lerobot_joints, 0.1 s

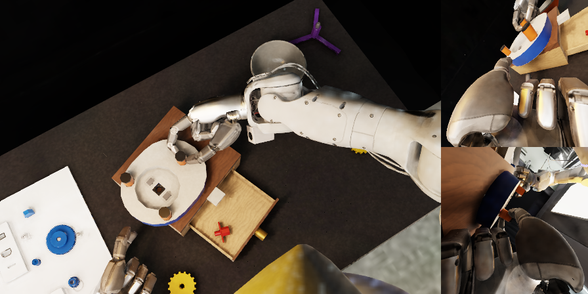R joints 62 -37 9 66 -68 16 27, 464 -26 128, -41 84 -35, -91 -34 24, 20, tips -41 -80 193, -38 -109 197, -22 -78 99, -2 -81 93, 16 -87 81. L joints 21 -64 33 117 18 -32 -4, 384 130 97, 63 -78 -1, 0 0 -100, 54, tips -49 65 193, -48 133 199, -20 79 100, 0 81 94, 18 85 83. Camera 222 31 955, 26 -15 -95, -50 -86 0
{"right_j1.pos": 61.7, "right_j2.pos": -37.1, "right_j3.pos": 8.9, "right_j4.pos": 66.2, "right_j5.pos": -68.3, "right_j6.pos": 15.7, "right_j7.pos": 26.9, "right_grip.pos": 21, "right_thumb_x.pos": -41.4, "right_thumb_y.pos": -79.8, "right_thumb_z.pos": 193.0, "right_index_x.pos": -38.5, "right_index_y.pos": -108.7, "right_index_z.pos": 196.6, "right_middle_x.pos": -21.8, "right_middle_y.pos": -77.9, "right_middle_z.pos": 99.2, "right_ring_x.pos": -1.6, "right_ring_y.pos": -80.8, "right_ring_z.pos": 93.0, "right_little_x.pos": 16.3, "right_little_y.pos": -87.2, "right_little_z.pos": 81.1, "left_j1.pos": 20.7, "left_j2.pos": -63.8, "left_j3.pos": 33.2, "left_j4.pos": 116.6, "left_j5.pos": 18.1, "left_j6.pos": -32.2, "left_j7.pos": -3.5, "left_grip.pos": 56, "left_thumb_x.pos": -49.4, "left_thumb_y.pos": 65.0, "left_thumb_z.pos": 193.1, "left_index_x.pos": -48.0, "left_index_y.pos": 132.6, "left_index_z.pos": 199.2, "left_middle_x.pos": -19.6, "left_middle_y.pos": 78.6, "left_middle_z.pos": 100.1, "left_ring_x.pos": -0.1, "left_ring_y.pos": 80.8, "left_ring_z.pos": 93.8, "left_little_x.pos": 18.2, "left_little_y.pos": 85.1, "left_little_z.pos": 82.8}

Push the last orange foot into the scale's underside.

{"right_j1.pos": 61.6, "right_j2.pos": -37.1, "right_j3.pos": 8.8, "right_j4.pos": 66.1, "right_j5.pos": -68.4, "right_j6.pos": 15.8, "right_j7.pos": 26.5, "right_grip.pos": 35, "right_thumb_x.pos": -44.0, "right_thumb_y.pos": -73.9, "right_thumb_z.pos": 195.3, "right_index_x.pos": -40.3, "right_index_y.pos": -113.1, "right_index_z.pos": 198.2, "right_middle_x.pos": -21.7, "right_middle_y.pos": -77.8, "right_middle_z.pos": 99.3, "right_ring_x.pos": -1.6, "right_ring_y.pos": -80.8, "right_ring_z.pos": 93.0, "right_little_x.pos": 16.3, "right_little_y.pos": -87.3, "right_little_z.pos": 81.0, "left_j1.pos": 20.7, "left_j2.pos": -63.8, "left_j3.pos": 33.2, "left_j4.pos": 116.6, "left_j5.pos": 18.1, "left_j6.pos": -32.2, "left_j7.pos": -3.5, "left_grip.pos": 57, "left_thumb_x.pos": -49.3, "left_thumb_y.pos": 65.4, "left_thumb_z.pos": 193.0, "left_index_x.pos": -47.7, "left_index_y.pos": 131.9, "left_index_z.pos": 199.1, "left_middle_x.pos": -19.6, "left_middle_y.pos": 78.6, "left_middle_z.pos": 100.1, "left_ring_x.pos": -0.1, "left_ring_y.pos": 80.8, "left_ring_z.pos": 93.8, "left_little_x.pos": 18.2, "left_little_y.pos": 85.1, "left_little_z.pos": 82.8}
